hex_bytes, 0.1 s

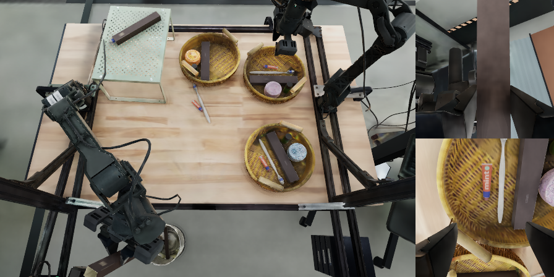R 247 721 617, -13 99 -1, -2 -2 -100, 63. L -210 645 -65, -27 62 -74, 88 -14 -44, 27. Camera 854, 0 94 34, 100 0 0

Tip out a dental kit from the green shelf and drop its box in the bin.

80080080080080080037A7D67D78178177F9799B8F
